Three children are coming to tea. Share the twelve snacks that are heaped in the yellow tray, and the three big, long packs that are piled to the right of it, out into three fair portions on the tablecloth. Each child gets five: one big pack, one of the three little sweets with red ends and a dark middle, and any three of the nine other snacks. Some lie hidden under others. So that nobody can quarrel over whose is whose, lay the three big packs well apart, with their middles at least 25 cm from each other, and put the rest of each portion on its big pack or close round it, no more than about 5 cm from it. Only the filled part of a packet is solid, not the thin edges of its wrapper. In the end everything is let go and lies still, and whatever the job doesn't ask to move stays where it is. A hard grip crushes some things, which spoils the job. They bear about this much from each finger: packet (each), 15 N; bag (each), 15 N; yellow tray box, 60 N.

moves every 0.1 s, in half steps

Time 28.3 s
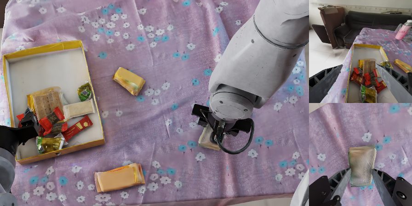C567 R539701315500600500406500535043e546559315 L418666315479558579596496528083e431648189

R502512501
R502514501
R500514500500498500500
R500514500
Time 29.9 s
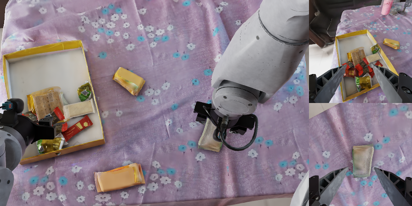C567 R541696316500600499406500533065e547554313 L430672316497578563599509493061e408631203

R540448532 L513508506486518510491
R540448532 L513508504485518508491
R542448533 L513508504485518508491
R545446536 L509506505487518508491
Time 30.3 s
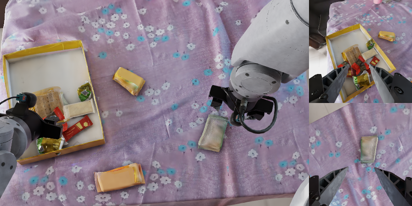C567 R549686322500600499406500533065e552545308 L434675317502584554597512479048e401620211

R544446538 L513506504485520508493
R546446539 L513508504482520509500e478430558
R541452535 L508504507486518510500
R541460535 L514504509484520509500
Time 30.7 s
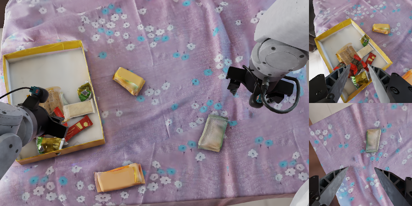C567 R557677328500600499406500533065e557539302 L438677317505590543592512464043e398608222

R541466535 L521510507480526510500
R543474536 L518508510479528512500
R540480532 L516508510478528514500
R539486530 L514508509478528514500
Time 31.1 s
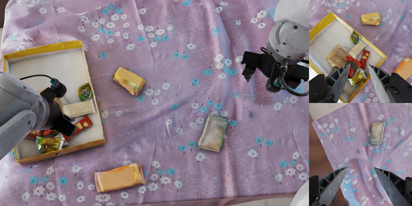C567 R565672335500600500406500533065e560538300 L443680317506596526582510444043e400595238

R537488527e528504499 L514508509479528512500
R537490527e527506501 L514508509477528511500
R534492524 L515508507479526512500e552438577
R522496516 L506502508489516509500e540448551
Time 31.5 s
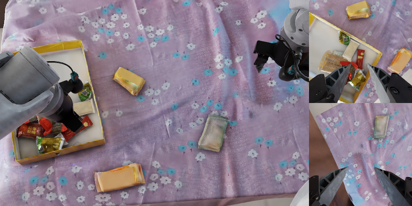C567 R572670340500600500406500533065e564539301 L447682318503599510570505429043e408584252

R519498513 L502502507489514509500
R520500511 L507504504487516506500
R520500511 L508504507489518507500
R513500504 L503502505492510506500e542462533
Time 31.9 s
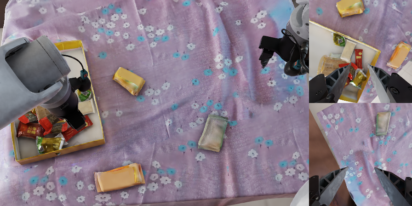C567 R574670342500600500406500533065e566539301 L448683318500600502563502422043e414580259

R513500504 L501500504e532462523
R515500505 L492498506
R515500507 L495500503
R515500507
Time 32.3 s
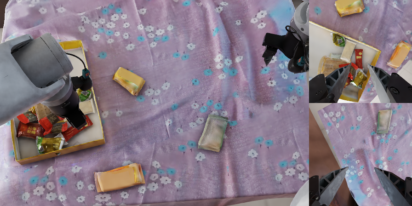C567 R577669344500600500406500533065e567540301 L448683319499600501562501421043e419575262

R513500504 Le518472508
R510500501 Le518472508
R505502497 L491496501
R503502497
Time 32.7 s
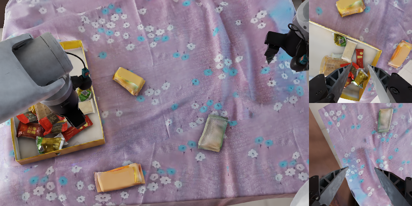C567 R578669345500600500406500533065e567541302 L447683319498600501561502421043e420573263

R503502497 L503502497
R503502497 L503502497
hold
hold
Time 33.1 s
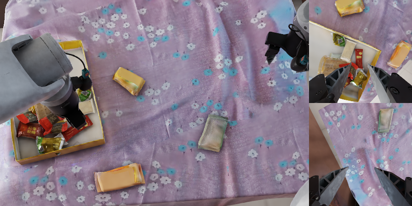C567 R578669344500600500406500534065e568541302 L448683319499600501562501421043e421572263

hold
hold
hold
L502516501
L504532501
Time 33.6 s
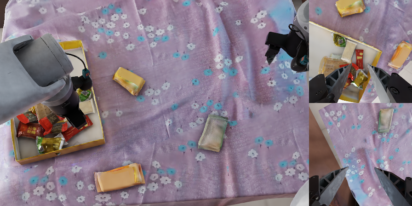C567 R578669344500600500406500534065e568541302 L448685319499600501561502421043e421573263

L504546499500498500500
L504548499
L503546497e519516519
L501542498e521512518
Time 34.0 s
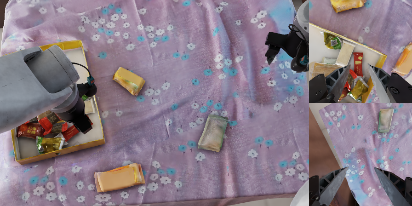C567 R578669344500600500406500534065e568541302 L449693319499600502562502422043e423578266

L494524498
L498522499
L500524500
L499526497
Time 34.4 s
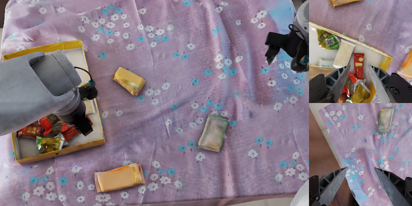C567 R578669344500600500406500534065e568541302 L449698319499600502562502422043e425580268

L499516497
L498514499e512500508
L500516500e514500509
L496514501
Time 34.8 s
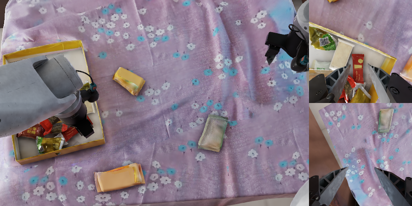C567 R578669344500600500406500534065e568541302 L449701319499600501562502422043e426581269

L497514501
L498514499
L501510498
L500504500
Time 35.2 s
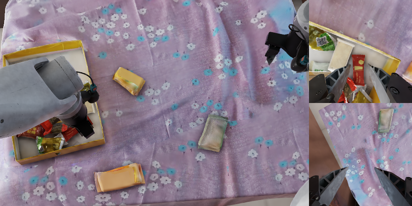C567 R578669344500600500406500534065e568541302 L448702319499600502562502422043e427582269

L500502500
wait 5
L500500500500498500495
L500500500500498500495
L500500500500500500491
